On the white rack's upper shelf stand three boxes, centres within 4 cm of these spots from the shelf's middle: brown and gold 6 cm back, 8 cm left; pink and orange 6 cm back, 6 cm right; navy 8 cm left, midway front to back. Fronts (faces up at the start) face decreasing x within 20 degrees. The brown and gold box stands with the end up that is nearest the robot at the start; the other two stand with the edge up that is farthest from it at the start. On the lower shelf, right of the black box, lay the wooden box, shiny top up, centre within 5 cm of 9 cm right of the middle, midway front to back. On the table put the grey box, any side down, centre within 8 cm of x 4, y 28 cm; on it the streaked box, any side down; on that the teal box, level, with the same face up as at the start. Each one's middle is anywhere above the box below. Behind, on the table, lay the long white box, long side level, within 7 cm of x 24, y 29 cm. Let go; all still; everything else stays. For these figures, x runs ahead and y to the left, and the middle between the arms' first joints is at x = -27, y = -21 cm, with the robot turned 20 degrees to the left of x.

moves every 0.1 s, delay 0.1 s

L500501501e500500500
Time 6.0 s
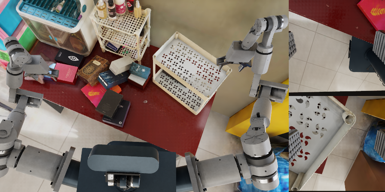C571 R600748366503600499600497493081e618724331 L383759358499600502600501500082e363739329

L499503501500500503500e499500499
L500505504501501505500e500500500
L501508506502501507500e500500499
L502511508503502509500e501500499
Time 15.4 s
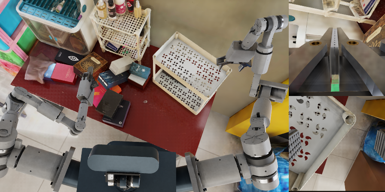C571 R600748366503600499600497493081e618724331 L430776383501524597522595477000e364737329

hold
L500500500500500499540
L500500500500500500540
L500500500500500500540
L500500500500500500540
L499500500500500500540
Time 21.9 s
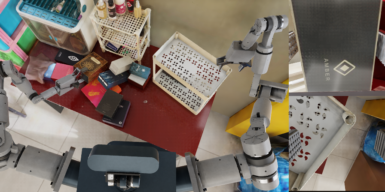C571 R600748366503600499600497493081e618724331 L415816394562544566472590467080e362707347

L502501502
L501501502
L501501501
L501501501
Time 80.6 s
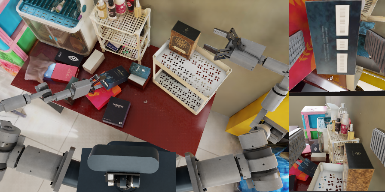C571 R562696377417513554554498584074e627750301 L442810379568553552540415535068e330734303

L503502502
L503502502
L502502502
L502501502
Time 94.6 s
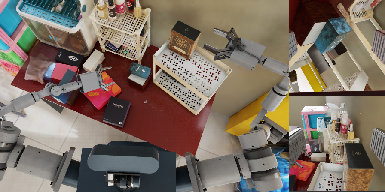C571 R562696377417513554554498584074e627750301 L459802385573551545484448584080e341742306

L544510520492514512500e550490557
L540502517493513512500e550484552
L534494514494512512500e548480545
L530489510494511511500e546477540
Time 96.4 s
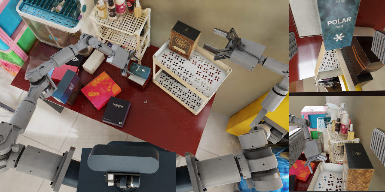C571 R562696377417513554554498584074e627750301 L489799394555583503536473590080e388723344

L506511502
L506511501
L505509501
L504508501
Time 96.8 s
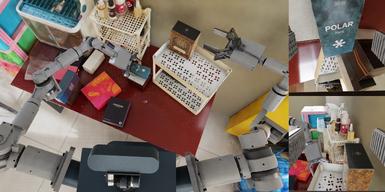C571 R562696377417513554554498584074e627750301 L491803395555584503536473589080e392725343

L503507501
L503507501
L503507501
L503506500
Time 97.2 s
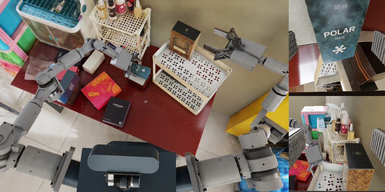C571 R562696377417513554554498584074e627750301 L492807395555584503537473589080e396726343

L502505501
L502505501
L502504500
L502504500
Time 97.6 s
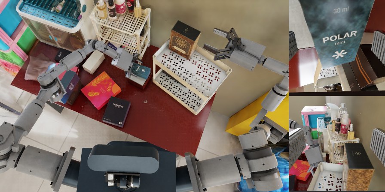C571 R562696377417513554554498584074e627750301 L493809396555584503537473589080e398727342

L501503501
L501503501
L501503500
L501503500
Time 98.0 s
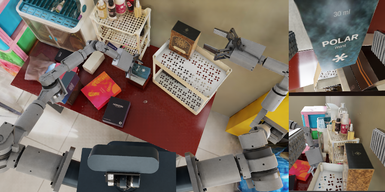C571 R562696377417513554554498584074e627750301 L494810396555584503537473589080e399727342

L502502500
L501502501
L501502501
L501502500
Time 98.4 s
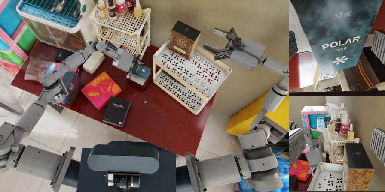C571 R562696377417513554554498584074e627750301 L494811396555584503537473589080e400728341

L501502500
L501502500
L501502500
L501502500
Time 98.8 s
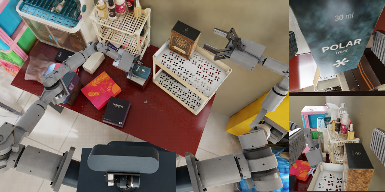C571 R562696377417513554554498584074e627750301 L494812396555584503537473589080e401728341

L501502501
L501502500
hold
hold
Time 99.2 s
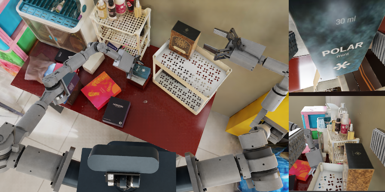C571 R562696377417513554554498584074e627750301 L495813396555584502537473589080e402728341

hold
hold
L500500500500500500460
L500500500500500500460
L500500500500500500460
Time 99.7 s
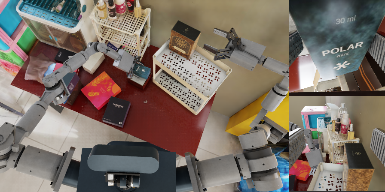C571 R562696377417513554554498584074e627750301 L495813396555583503536473589064e402728341

L500500500500500500460
L500500500500500500460
L500500500500500500460
hold
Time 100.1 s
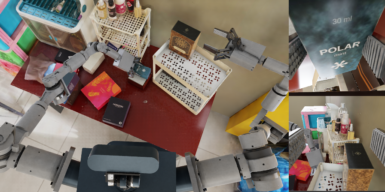C571 R562696377417513554554498584074e627750301 L495813396555583503536473589056e401728341

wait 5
L496481496
L491462491
L480458493501502499460
L473463494500503499460
L468466495499503498460
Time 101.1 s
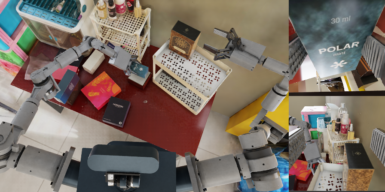C571 R562696377417513554554498584074e627750301 L490799393556583501538473588055e389724344

L466467495500503497490
L465468495500503498490
L465469495499503498490
L465467496499503497490
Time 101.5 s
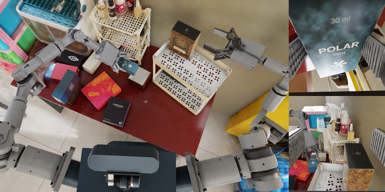C571 R562696377417513554554498584074e627750301 L475785390558581497542473587054e373719344

L465468496499504497490
L465467496499504497490
L465468496499503498490
L480483498
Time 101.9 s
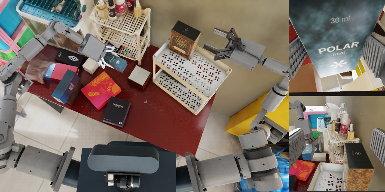C571 R562696377417513554554498584074e627750301 L461771389561579492546473585054e361715343

L495496501
hold
hold
hold
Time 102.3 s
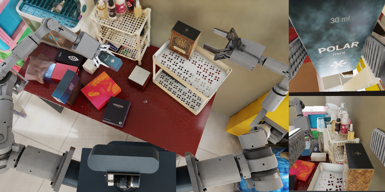C571 R562696377417513554554498584074e627750301 L456769389561579491546474585054e356713341

hold
L481503495500501501490e488502493
L433510481499504503490e460505475
L384514462498507505490e433503453
L364511447499508508490e425495440
L374502443499508508490e433487439
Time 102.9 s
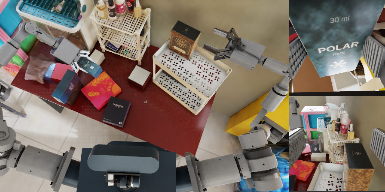C571 R562696377417513554554498584074e627750301 L423772378556582485555476580054e340714331

L417497458499506506490e459486458
L466500483499501503490e484493483
L494500497
hold
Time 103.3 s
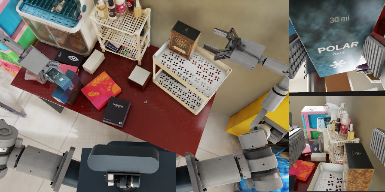C571 R562696377417513554554498584074e627750301 L393772365549585480562482576054e322710316

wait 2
L500504500
L501507501
L501508500
L500507500
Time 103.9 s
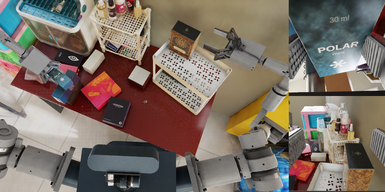C571 R562696377417513554554498584074e627750301 L394773365549585481562481576054e323711316

L500507500
L500506500
L501505500
L500505500
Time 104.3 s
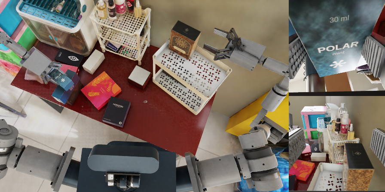C571 R562696377417513554554498584074e627750301 L394776366549585481562481576053e323712316

L500504500
L500504500
L501503500
L500503500
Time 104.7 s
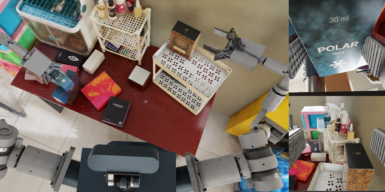C571 R562696377417513554554498584074e627750301 L394778366549585481562481576053e323713316

L500503500
L500503500
L500503500501500500490
L500503500
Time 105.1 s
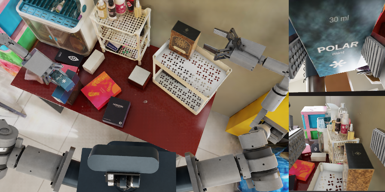C571 R562696377417513554554498584074e627750301 L394779366549585481562481576053e323713316

L500502500
L501502500
L500502500
L500502500
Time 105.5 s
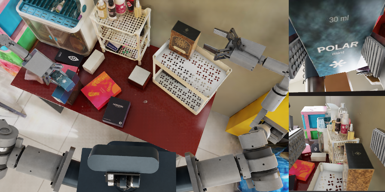C571 R562696377417513554554498584074e627750301 L394780366549585482562481576053e323714315

L500503500
L500503500
L500502500
hold
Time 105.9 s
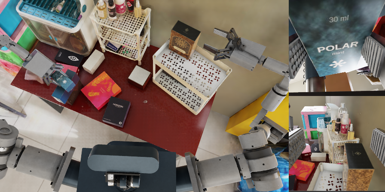C571 R562696377417513554554498584074e627750301 L394781366549585482562481576053e324714315

hold
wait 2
L500501500500500499529
L500501500500500499529
L500500500500500500527
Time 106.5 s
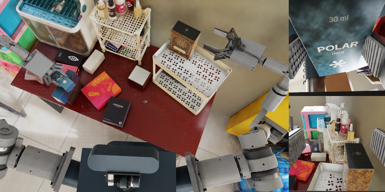C571 R562696377417513554554498584074e627750301 L394781366549585482562480576062e324714315

L500499500500500500511
hold
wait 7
L489481504
L477462507
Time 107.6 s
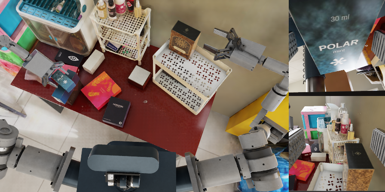C571 R562696377417513554554498584074e627750301 L394780365549585481562481576080e323713316

L485454509501502503500
L499454507500504505500
L519456504500507507500
L534462500500510510500
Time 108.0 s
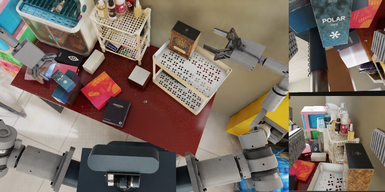C571 R562696377417513554554498584074e627750301 L390762368544587479566485574080e325704322

L541463498500511510500
L540463499500510510500
L523479500500506505500
L507494502
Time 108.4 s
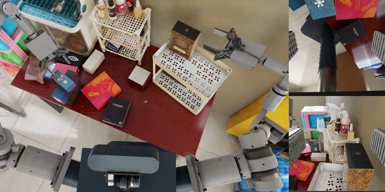C571 R562696377417513554554498584074e627750301 L405747367528592473577495564080e337697336

hold
hold
hold
L507508502501502501500e506502504
L528530507503509503500e523508514
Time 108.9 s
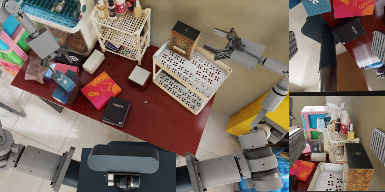C571 R562696377417513554554498584074e627750301 L406747367527592473578495563080e341697339

L555556510505517504500e545516525
L574576506508525506500e564521529
L588587498511533507500e579523528
L591586490514537506500e586521521
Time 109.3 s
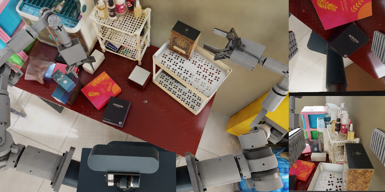C571 R562696377417513554554498584074e627750301 L431773370514597478593495537080e361703346

L589580481515539505500e587519512
L578566476514538504500e580515503
L558547478511531503500e562510498
L537526484506519501500e539505497
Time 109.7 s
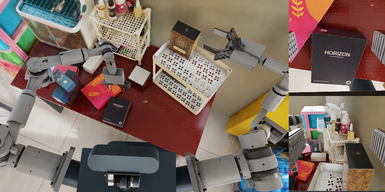C571 R562696377417513554554498584074e627750301 L466804361501600496598498481080e393711350

L513510492502507501500e515502498
L502502499
hold
hold
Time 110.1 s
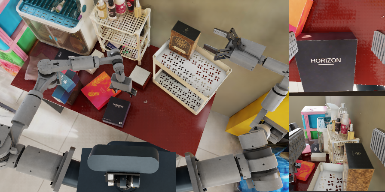C571 R562696377417513554554498584074e627750301 L472809358500600500595500470080e402712349

hold
hold
L500500500500500500460
L500500500500500500460
L500500500500500500460
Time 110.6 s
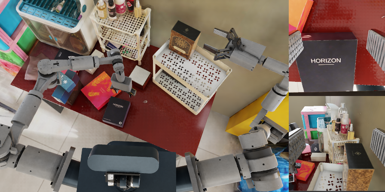C571 R562696377417513554554498584074e627750301 L472809358500600500595500470062e402712349

L500500500500500500479
hold
L500500500500500500505
hold
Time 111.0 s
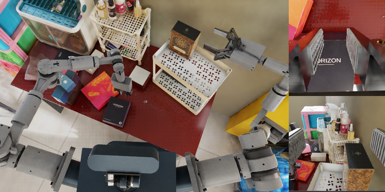C571 R562696377417513554554498584074e627750301 L472809358500600500595500470028e402712349

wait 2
L500506500
L500512500
L500514499
L500514499
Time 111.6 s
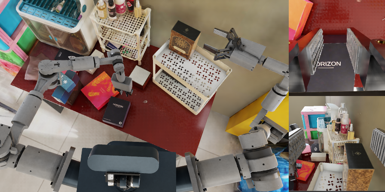C571 R562696377417513554554498584074e627750301 L472811359500600500595500470028e402713349

L500514499
L499511500
L499511500
L500513500
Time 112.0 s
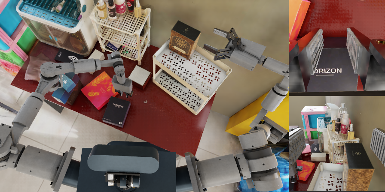C571 R562696377417513554554498584074e627750301 L472817359500600500595500470028e403716347

L500514499
L500514499
L499514499
L500511499
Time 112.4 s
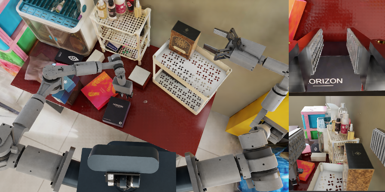C571 R562696377417513554554498584074e627750301 L472822359500600500595500470028e404718346

L501505493500503500500
L503501488500506500500
L504501486500508500500
L503501487500508500500
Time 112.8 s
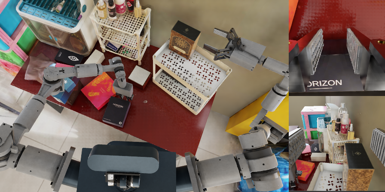C571 R562696377417513554554498584074e627750301 L473824357500600501594501465028e405720345

L503500487500508500500
L503500486500509500500
L503500486500509500500
L503500488500507500500
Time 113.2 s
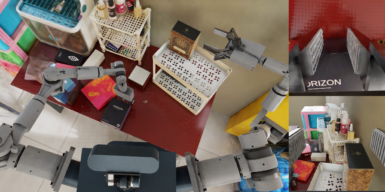C571 R562696377417513554554498584074e627750301 L474824351500600501588500453028e405720345

L502500488500507500500
L502500486500509500500
L502501485500510500500
L501501489500507500500
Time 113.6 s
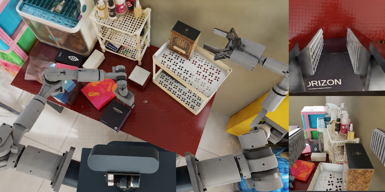C571 R562696377417513554554498584074e627750301 L475824346500600501582500443028e405720345

L501500489499507500500
L500500487499509501500
L500500486500510500500
L501500490500507500500
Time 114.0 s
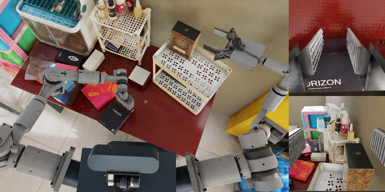C571 R562696377417513554554498584074e627750301 L475824341500600501574500433028e406720344

L500500490500506500500
L499500488500509500500
L499500486500510500500
L499501490500507500500
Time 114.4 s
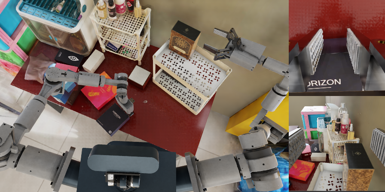C571 R562696377417513554554498584074e627750301 L475824336500600501566500425028e406720345

L502482498
L506462504
L506455505
L502455503
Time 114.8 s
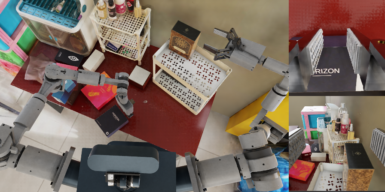C571 R562696377417513554554498584074e627750301 L476815333499600500562500422028e407716346

L501475502
L501493502
hold
hold
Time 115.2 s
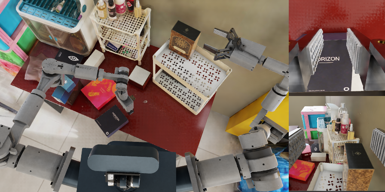C571 R562696377417513554554498584074e627750301 L476806334500600500562500422028e405710349

hold
L497502514500492499500e493501501
L487507550501473496500e474503501
L465514593502452494500e451505501
L433518620504439493500e436506497
L405517623506437494500e432505492
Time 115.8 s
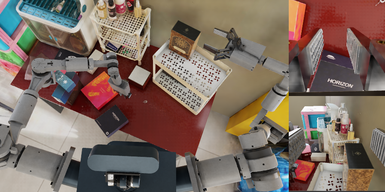C571 R562696377417513554554498584074e627750301 L468809363507600504593495462028e393711350

L397513601506447496500e442502490
L424508561504467498500e462500492
L468502522502488499500e485500496
L495500503
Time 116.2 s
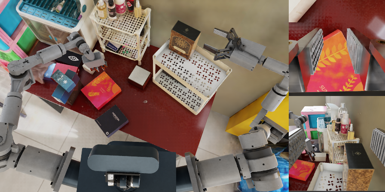C571 R562696377417513554554498584074e627750301 L435814400505599516596491525028e373712348

hold
hold
hold
R498501500e501500500
R493504501501498498500e502499499
